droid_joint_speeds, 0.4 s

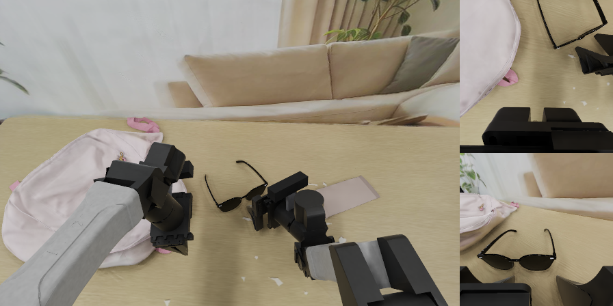R joints 8 126 60 50 -24 -1, 523 -78 17, 81 53 -25, 52 -85 -9, 74. L joints -16 110 98 -64 5 -17, 355 92 114, 19 -15 -97, -1 -99 15, 0. Camera 91 -38 700, 67 5 -74, 0 -100 -6

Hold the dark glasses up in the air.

[0.03, 0.13, 0.15, 0.03, 0.05, 0.01, 0.00, 0.00, 0.00, 0.00, 0.00, 0.00, 0.00, 1.00]
